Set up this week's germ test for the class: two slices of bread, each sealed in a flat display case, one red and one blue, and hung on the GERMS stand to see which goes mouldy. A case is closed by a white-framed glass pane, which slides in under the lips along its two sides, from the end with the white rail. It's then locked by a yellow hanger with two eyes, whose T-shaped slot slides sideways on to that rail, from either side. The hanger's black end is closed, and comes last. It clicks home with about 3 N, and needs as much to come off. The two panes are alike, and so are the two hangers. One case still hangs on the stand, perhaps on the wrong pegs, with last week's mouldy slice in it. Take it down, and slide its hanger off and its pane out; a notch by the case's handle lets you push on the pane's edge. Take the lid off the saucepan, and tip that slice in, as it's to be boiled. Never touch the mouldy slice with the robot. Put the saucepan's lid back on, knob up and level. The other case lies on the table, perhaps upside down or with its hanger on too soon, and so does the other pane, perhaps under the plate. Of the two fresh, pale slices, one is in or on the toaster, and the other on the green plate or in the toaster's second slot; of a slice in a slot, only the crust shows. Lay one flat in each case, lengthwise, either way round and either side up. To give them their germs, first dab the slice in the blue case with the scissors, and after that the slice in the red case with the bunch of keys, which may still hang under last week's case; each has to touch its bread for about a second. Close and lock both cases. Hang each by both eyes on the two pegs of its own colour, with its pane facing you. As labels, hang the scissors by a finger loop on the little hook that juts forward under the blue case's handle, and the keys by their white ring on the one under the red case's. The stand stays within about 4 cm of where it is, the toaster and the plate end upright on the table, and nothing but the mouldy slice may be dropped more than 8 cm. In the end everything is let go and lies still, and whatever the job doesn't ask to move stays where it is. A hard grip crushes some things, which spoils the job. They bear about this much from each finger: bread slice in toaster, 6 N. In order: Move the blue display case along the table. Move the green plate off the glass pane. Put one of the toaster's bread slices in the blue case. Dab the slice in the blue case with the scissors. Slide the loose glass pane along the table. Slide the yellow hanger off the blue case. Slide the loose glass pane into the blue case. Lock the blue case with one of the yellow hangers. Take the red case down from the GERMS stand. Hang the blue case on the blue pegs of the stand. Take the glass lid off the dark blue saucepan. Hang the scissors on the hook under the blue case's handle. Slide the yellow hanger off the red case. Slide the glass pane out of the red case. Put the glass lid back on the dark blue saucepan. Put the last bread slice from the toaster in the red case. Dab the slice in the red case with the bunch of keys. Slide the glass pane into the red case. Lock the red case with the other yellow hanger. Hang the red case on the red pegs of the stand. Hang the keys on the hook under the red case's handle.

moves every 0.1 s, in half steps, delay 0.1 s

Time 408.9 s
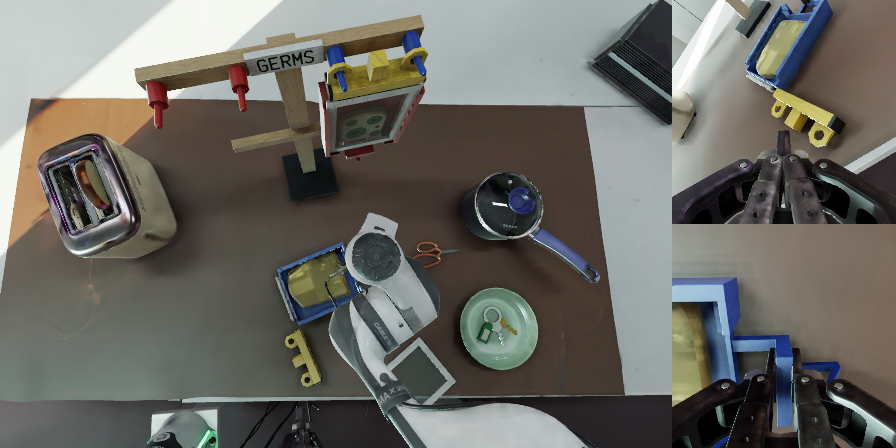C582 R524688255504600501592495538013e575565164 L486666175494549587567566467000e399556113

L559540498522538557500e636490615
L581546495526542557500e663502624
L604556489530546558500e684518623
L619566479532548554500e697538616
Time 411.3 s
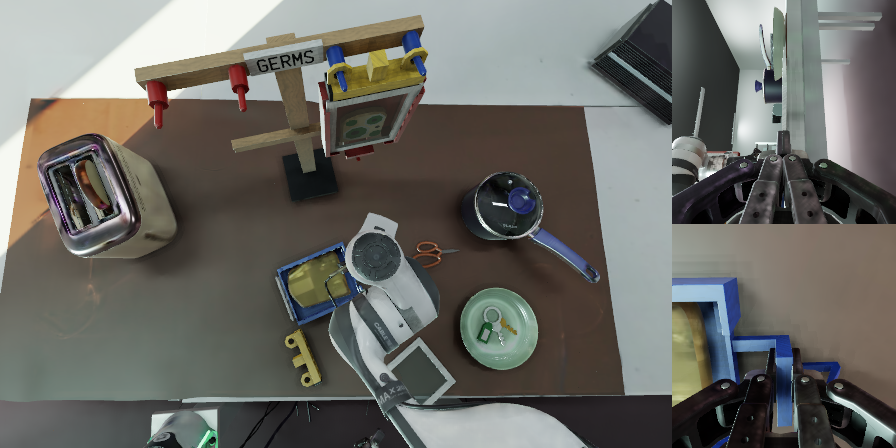C582 R524688255504600501592495538013e575565164 L533691150560500580501600499000e463582137

L500494498
L500490500
L500492502
L500492502
L500492502
L500492502
L498492502
L498492502
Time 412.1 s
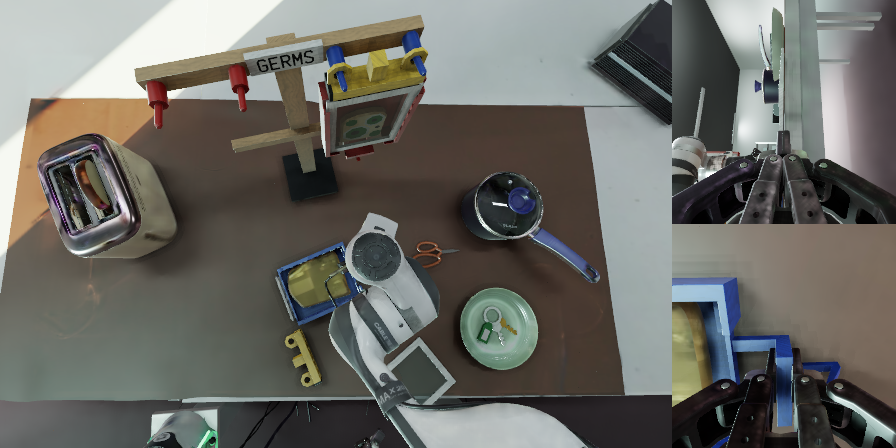C582 R524688255504600501592495538013e575565164 L534691149560500580501600499000e464583137

L498496502
L496498502
L496502502
L494502499
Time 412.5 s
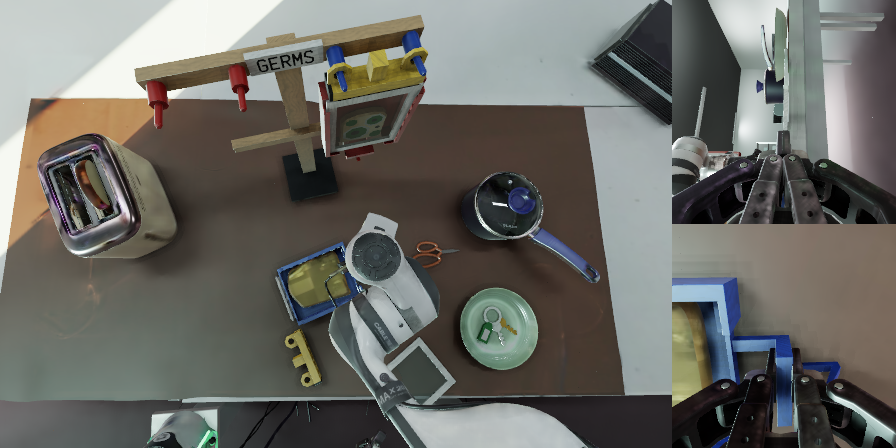C582 R524688255504600501592495538013e575565164 L534690150560499580502600500000e463583137

L496502500
hold
hold
hold
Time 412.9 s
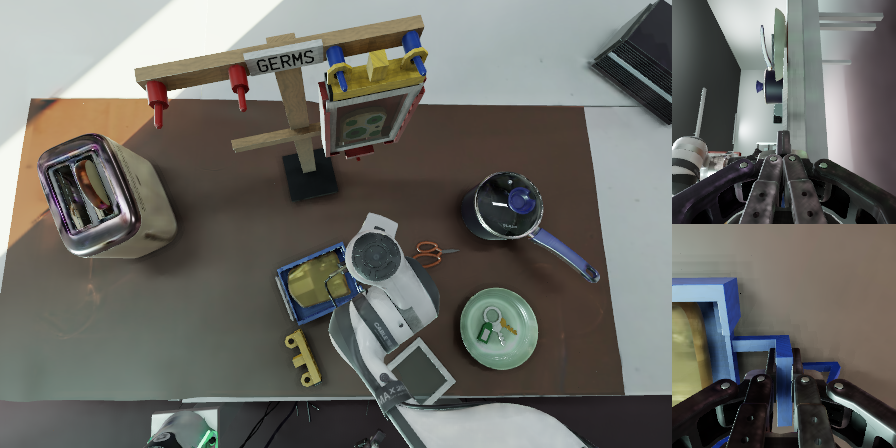C582 R524688255504600501592495538013e575565164 L534690150560499580501600500000e463583137

hold
hold
hold
hold
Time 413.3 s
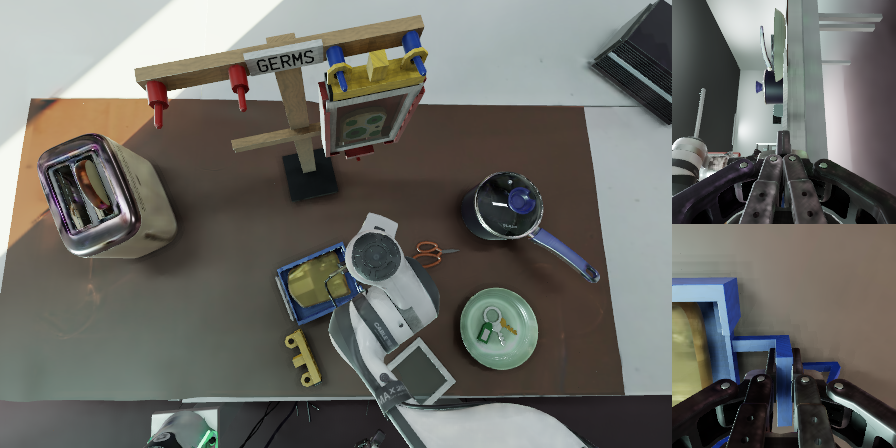C582 R524688255504600501592495538013e575565164 L534690149560500580501600499000e463582137

L508502501500498502536
L516502502500498502536
L516500502500498500535
L516500504500498500521
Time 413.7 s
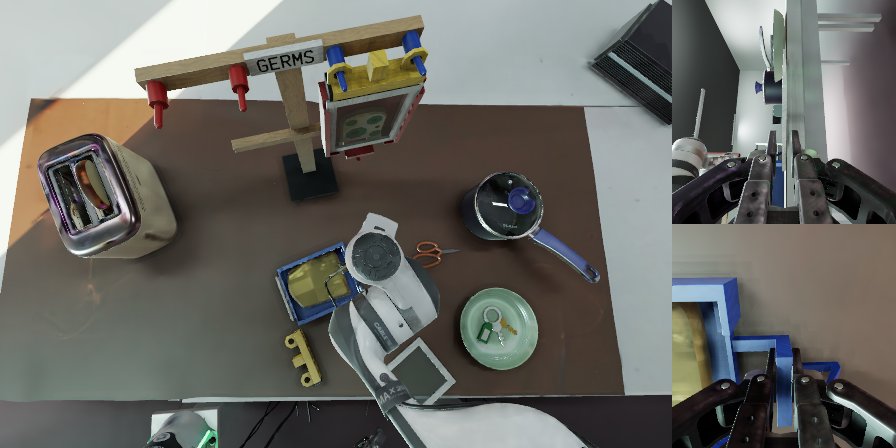C582 R524688255504600501592495538013e575565164 L534690149561500580501600499022e463582137

L523502515500498500507
L529504525
L535504534
L538504540
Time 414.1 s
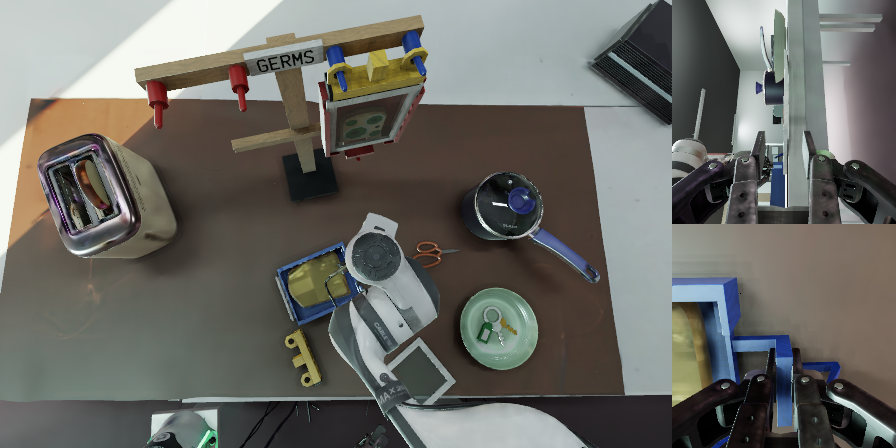C582 R524688255504600501592495538013e575565164 L535690151561500580501600499036e462582138

L538504540
L538504536
L531504526
L530504521
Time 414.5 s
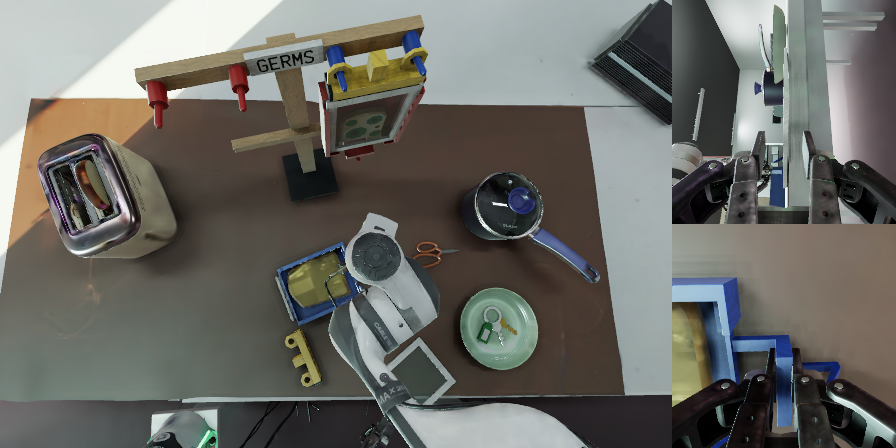C582 R524688255504600501592495538013e575565164 L539690157560500580501600499036e462582140

L528504519
L526504519
L522504517
L522504517
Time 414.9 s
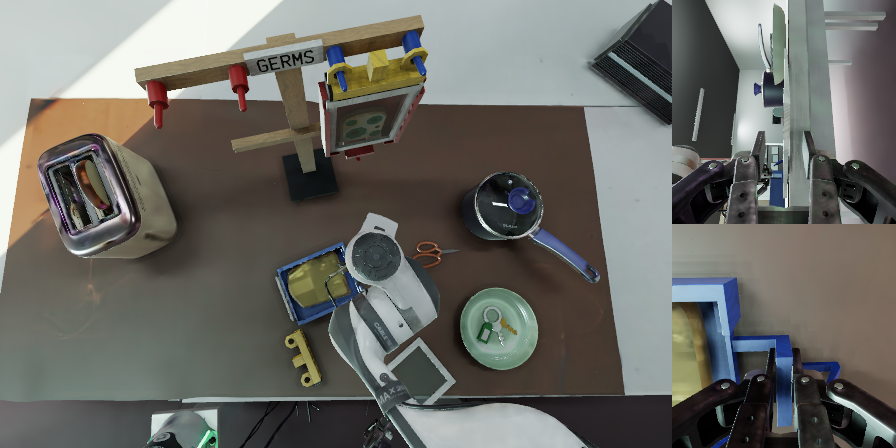C582 R524688255504600501592495538013e575565164 L541690159560500580501600499036e462582141

L522504517
L524504517
L524504519
L520504516
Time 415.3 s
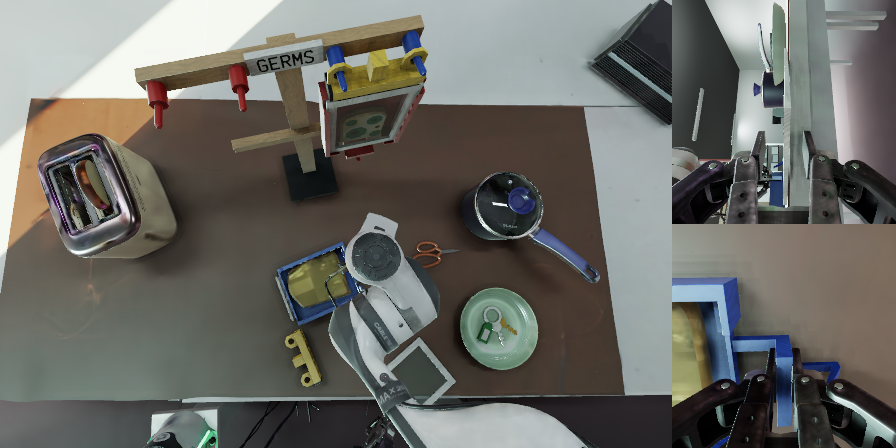C582 R524688255504600501592495538013e575565164 L543690161560500580501600499036e462582142

L517504512
L515504508
L514504504
L512506503
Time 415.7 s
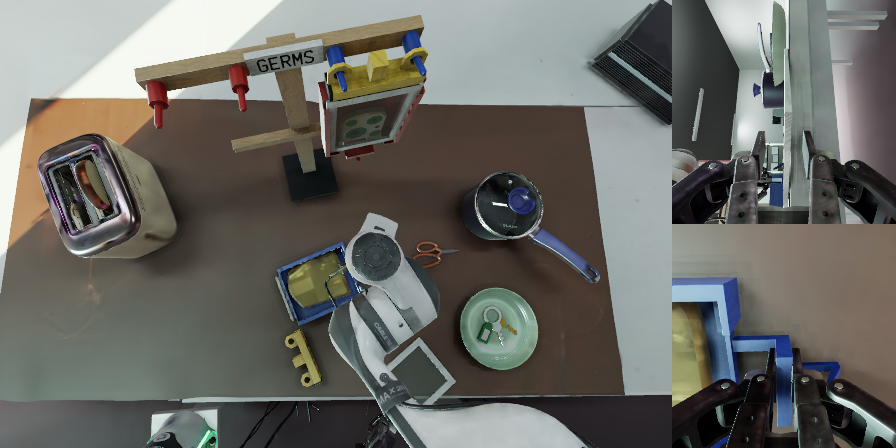C582 R524688255504600501592495538013e575565164 L544689162560500580501600499036e462582142

L508506503
L504508502
L502510500
L500510500
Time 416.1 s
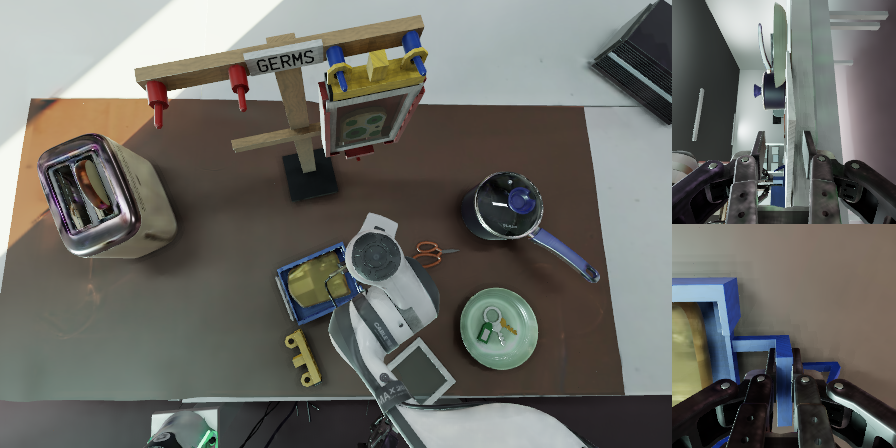C582 R524688255504600501592495538013e575565164 L545689163560500580501600499036e462582143

L500510498
L500508500
L500504500
hold
hold
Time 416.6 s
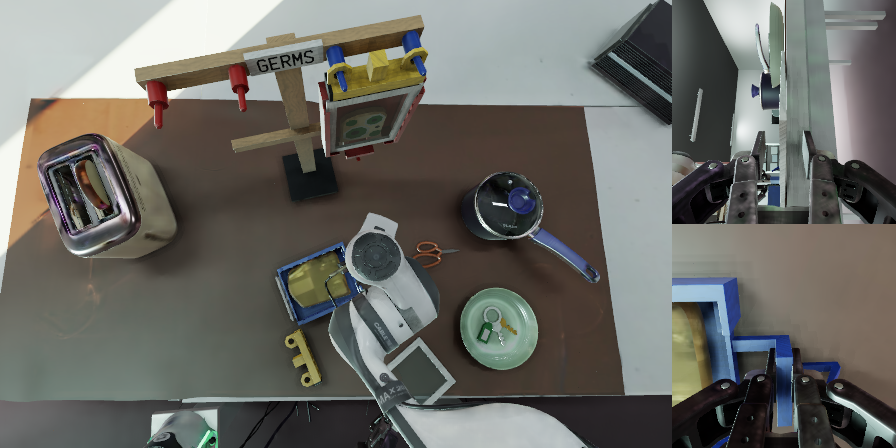C582 R524688255504600501592495538013e575565164 L545691162560501580501600499036e463583143

L500496500
L498496500
L498496500
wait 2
L498498498500500500464
L498500498500500500464
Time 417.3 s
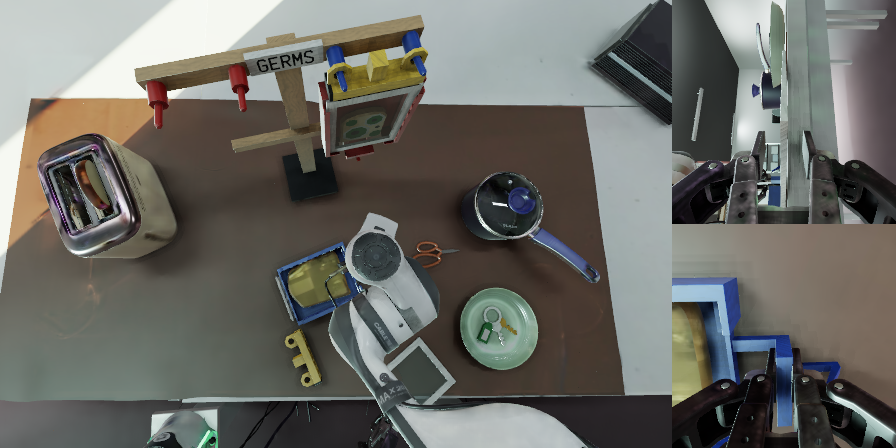C582 R524688255504600501592495538013e575565164 L545690163560500580501600499035e463583143

L498500498500500500465
L498500498500500500482
L498500498500500500494
L498500498500500500494
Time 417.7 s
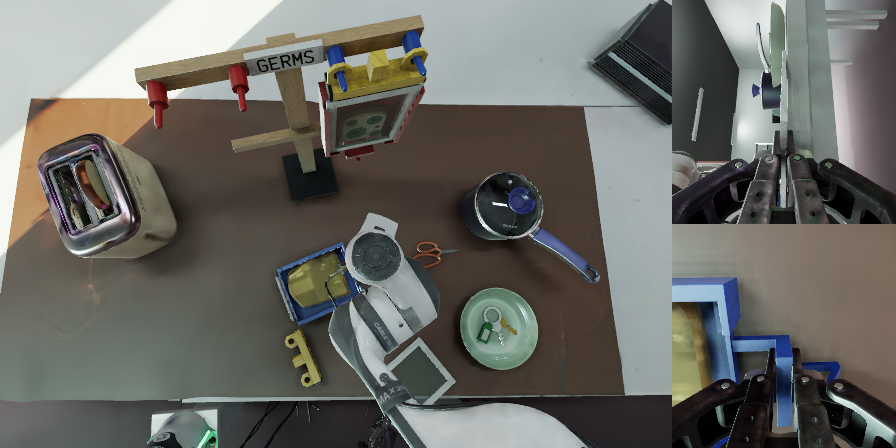C582 R524688255504600501592495538013e575565164 L545690163560500580501600499006e463583143

L498500498500500500494
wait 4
L498474498
L498450498
L498424500
L495402506
L491412511
L487434513
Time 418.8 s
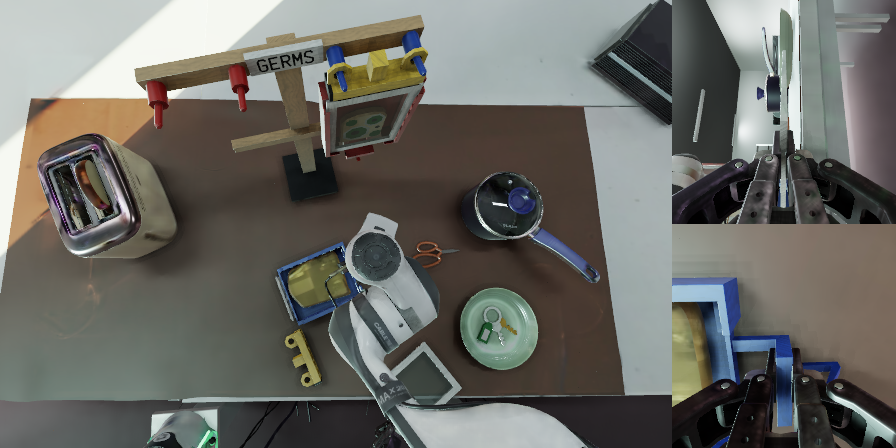C582 R524688255504600501592495538013e575565164 L547685161560499580502600500006e460580143

L483456512
L483474510
L483482510
L485482510
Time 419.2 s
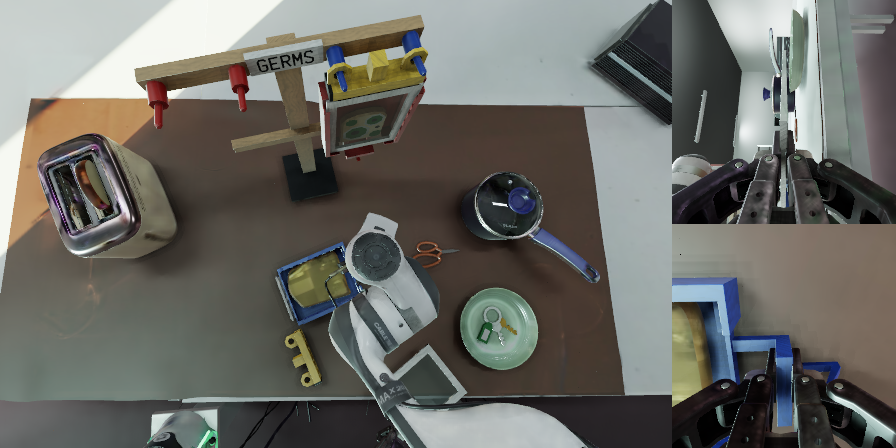C582 R524688255504600501592495538013e575565164 L547680161561499579502600500006e457576142

L489478509
L493480505
L496484502
L498492500
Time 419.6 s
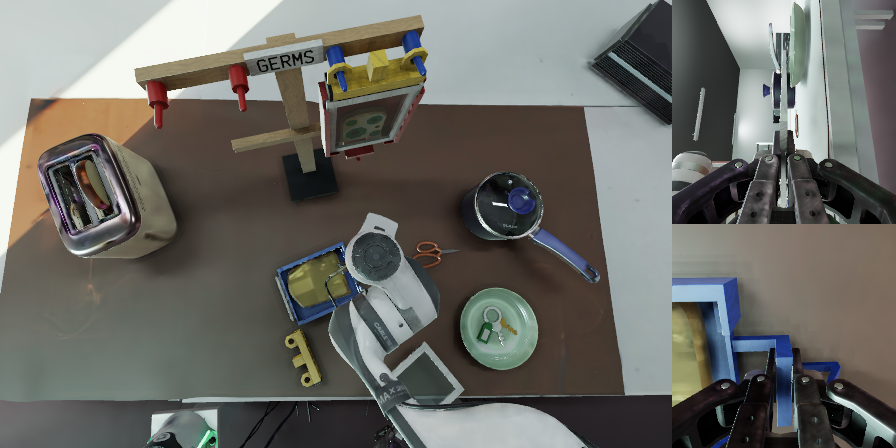C582 R524688255504600501592495538013e575565164 L545678163560500580501600499006e455574142

hold
L502506500
L502508500
L504506500
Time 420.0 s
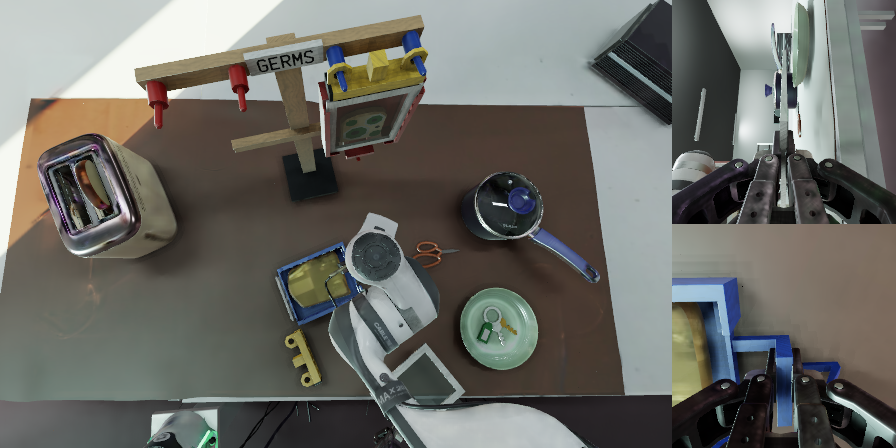C582 R524688255504600501592495538013e575565164 L545677162560500580501600499006e453573141

L504506500
L504506500
L504506500
L504506500
L504506500
R502474500 L504506500
R504446500 L504506498
R535426510495498513490 L504504498
R568410520491498527490 L504502498
R588410522487496541490 L504500500
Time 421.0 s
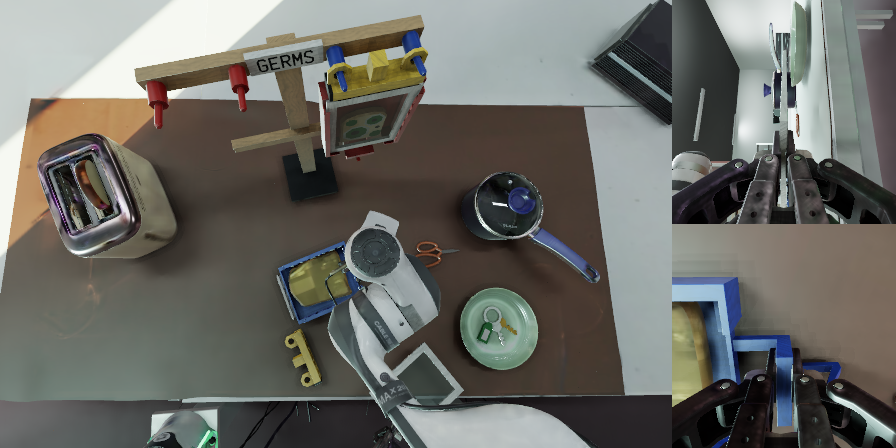C582 R526686255505600499593495537012e576565164 L545678162560500580500600499006e454574141

R595412518487494549490 L504498500
R584418509489494549490
R572424500489492549490
R563428497491492549490
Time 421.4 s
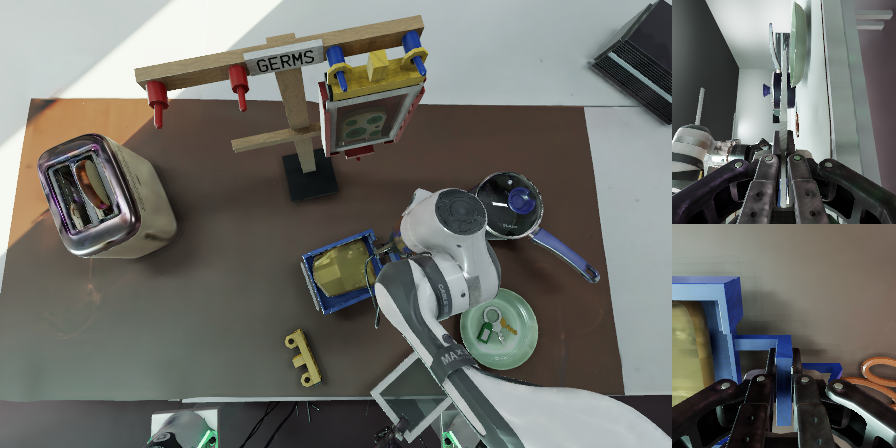C582 R543680261490599491593513535012e584563165 L545678162560501580501600499006e454574141

R556430500493492548490
R556430504493494548490
R549430507495494546490
R539430512497494542490
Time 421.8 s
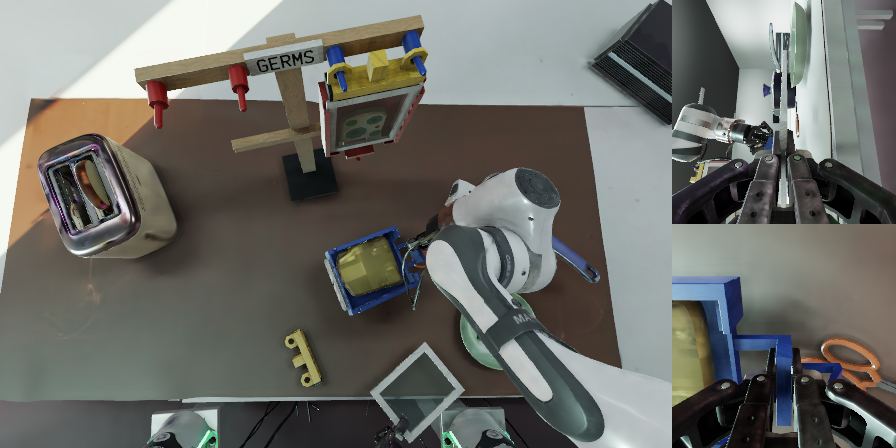C582 R556677262474595482589530534012e590562166 L545678162560500580501600499006e454574141

R529432515500494538490
R508440515502494532490
R500446516505494531490
R498452518505494529490
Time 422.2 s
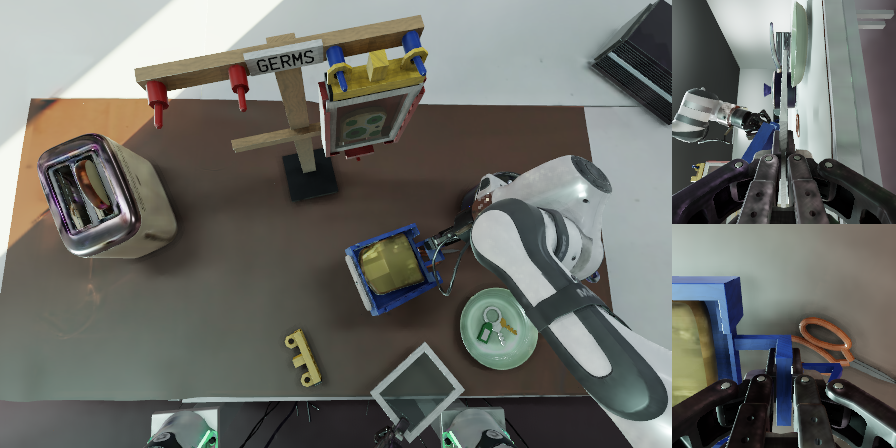C582 R564673262464591478585541532012e593562168 L545678163560500580501600499006e454574142

R498456518505494527490
R500458520505496525490
R500456520507496525490
R498456520507496525490
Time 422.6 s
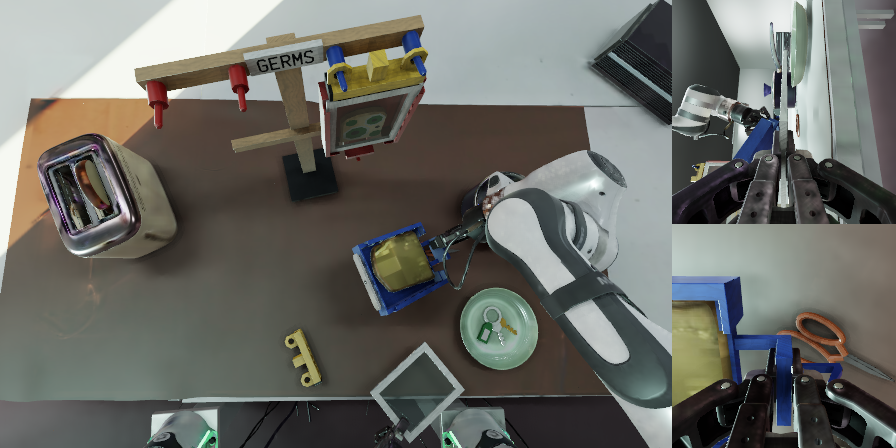C582 R566672263460589476583546531012e594562169 L545678163560500580501600499006e454574142

R498454520507496527490
R496454520507496525490
R490456519508496523490
R486458519510496521490
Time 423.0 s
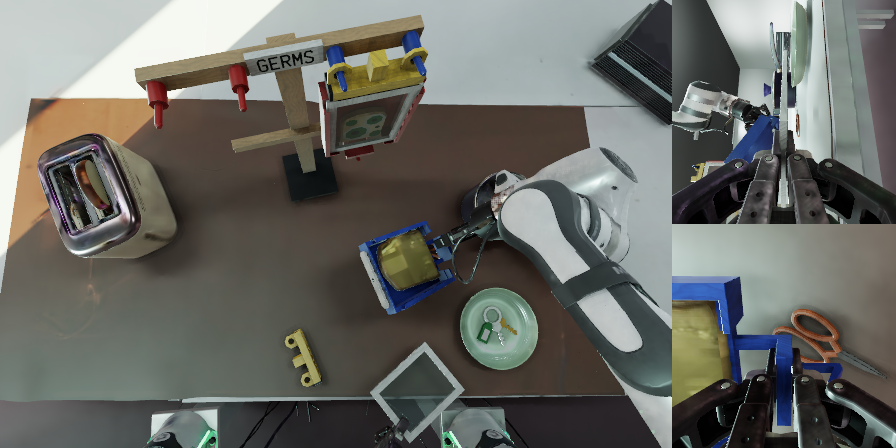C582 R569672263457587475582549530012e595563170 L545678163560500580501600499006e454574142

R480460516510496519490
R480460516510496519490
R480458516510496519490
R480458516510496519490
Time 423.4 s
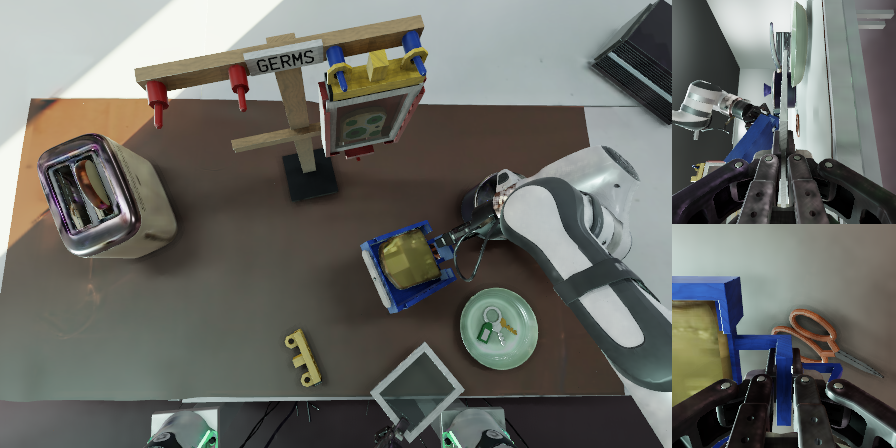C582 R569671264456586474581550530012e595563171 L545678163560500580501600499006e454574142

R485464512510496515490
R491472505507498511490
R492482497505498507490
R493488493
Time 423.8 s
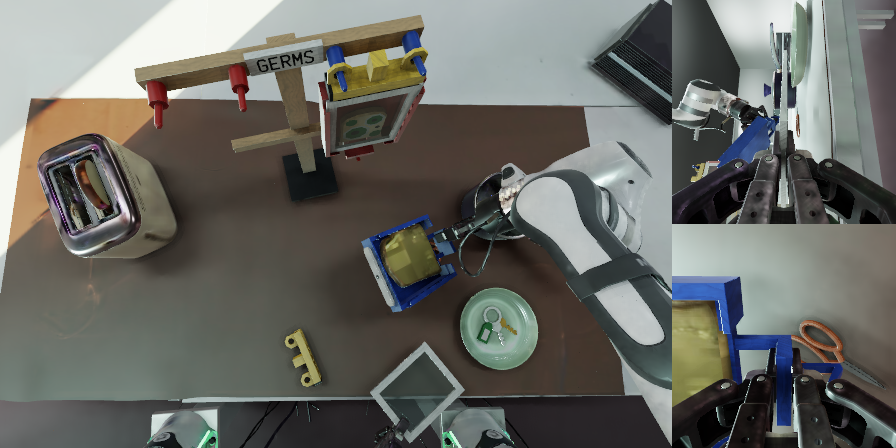C582 R568667266451584477577554534012e596563171 L545678162560500580501600499006e454574142

R495492491
R497496490
R499500490
R503504492
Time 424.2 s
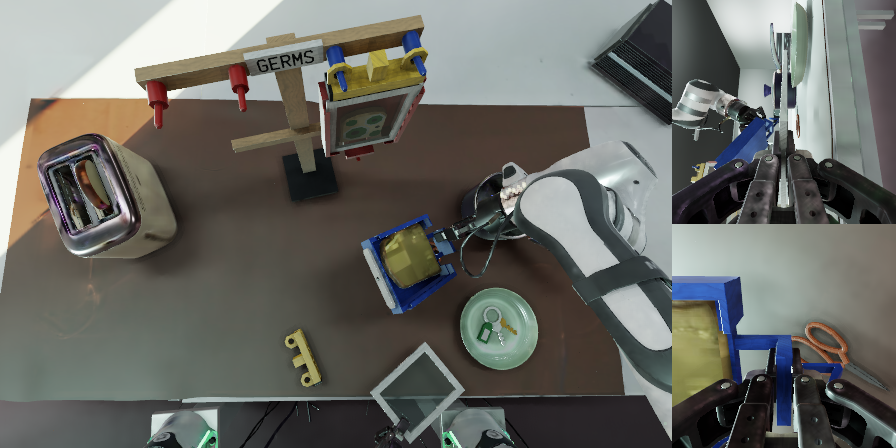C582 R567666266450584478576555535012e596563170 L545678162560500580501600499006e454574142

R503504494
R502504498
hold
R502502504
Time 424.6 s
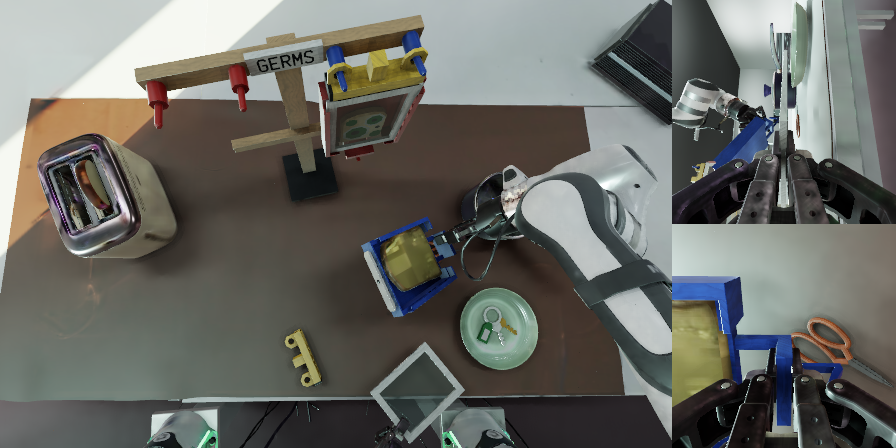C582 R567666265450583477576555534012e597562169 L545678162560500580501600499006e454574142

R501502506
R501502506
R500502504
hold
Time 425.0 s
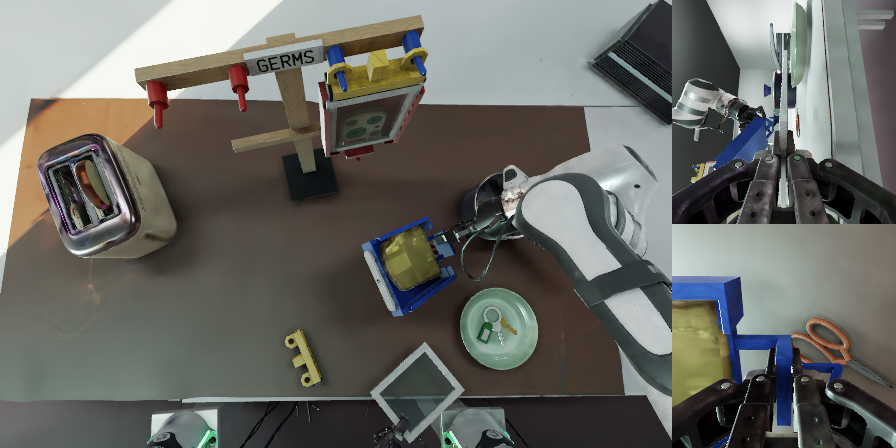C582 R567666265450584478576555534012e597562169 L545678162560500580501600499006e454574142

hold
L500494502e496496498
L501480512506498503494e489490495
L503458526511496505494e475478487
L503426543519494508494e460464480
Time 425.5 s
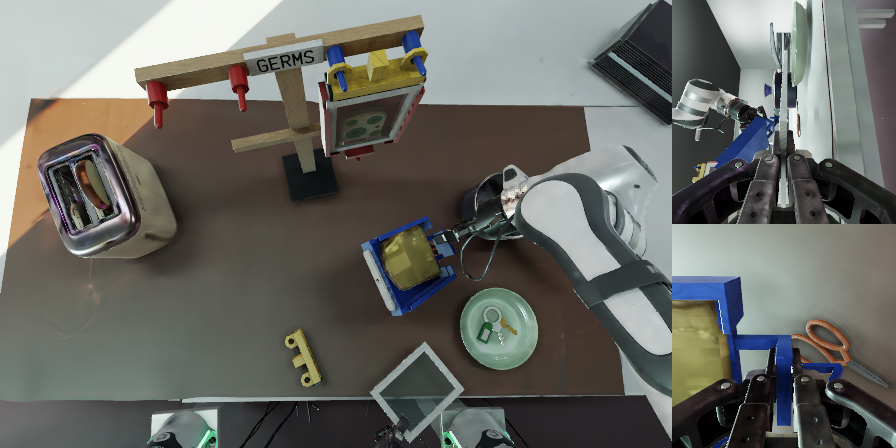C582 R567666265450584478576555534012e597562169 L545677164559499581499600502006e453573141

L506390557523490511494e437450469
L503354565527486511494e416436461
L496326572527482513494e394426456
L482304576525476515494e372422456
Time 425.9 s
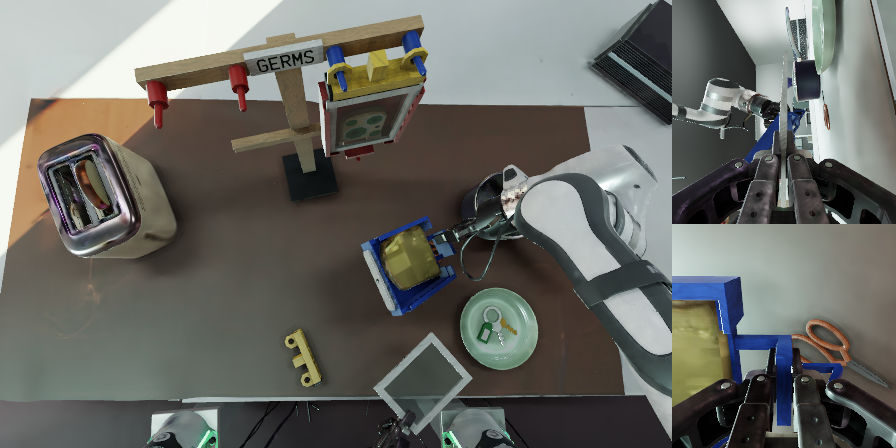C582 R567666265450584478576555534012e597562169 L547661174555489583493598518006e446568138

L463288580518470516494e353422460
L445280582512468515494e335428468
L426278585504468517494e319436478
L408286587496470516494e308448493
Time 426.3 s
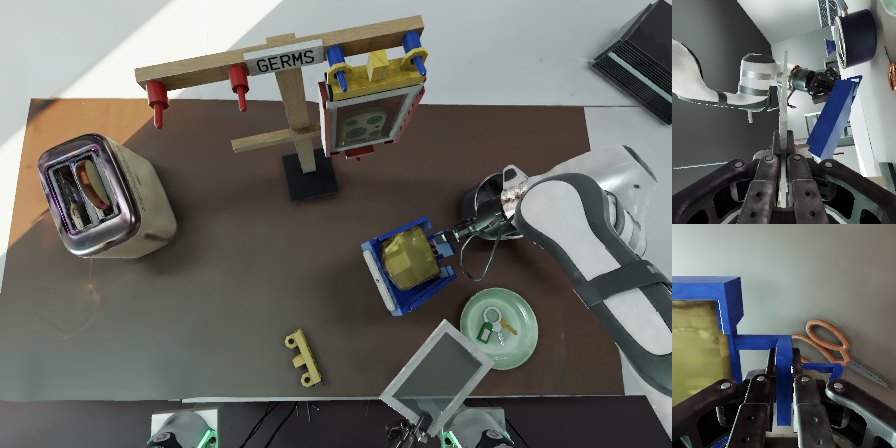C582 R567666265450584478576555534012e597562169 L544633186544481588483594529006e430560135

L390302585486472517494e296462508
L376328583476476516494e290480525
L369358578466482514494e288498543
L369390574458492516494e290518562
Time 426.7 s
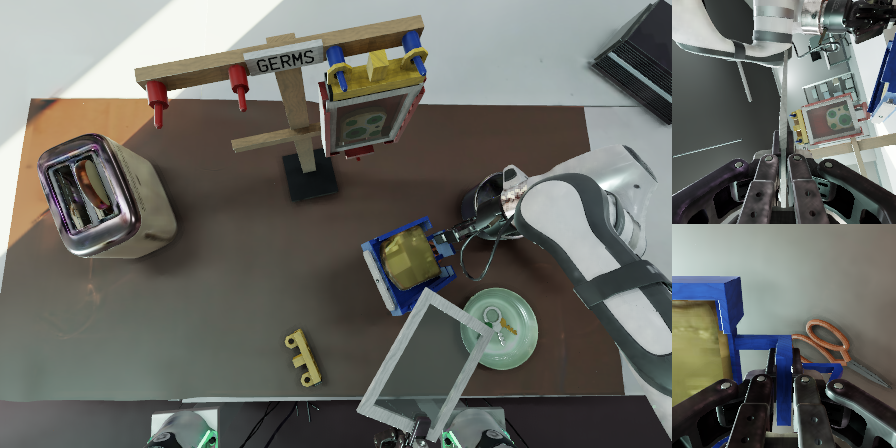C582 R567666265450584478576555534012e597562169 L530601202529485594471593524006e405554136

L376424569452500515494e296538578
L387458560446510514494e307558592
L402488550442520512494e320576603
L421514538443530510494e337592611
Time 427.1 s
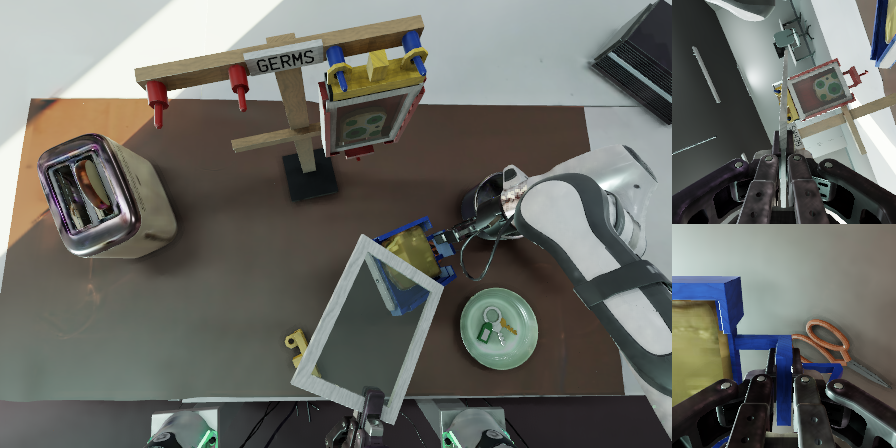C582 R567666265450584478576555534012e597562169 L512587217525507597462592503006e379558145

L443532526445536508494e357604615
L462544512447540504494e377612615
L480548498449544503494e399616612
L495548487454544499494e418616604
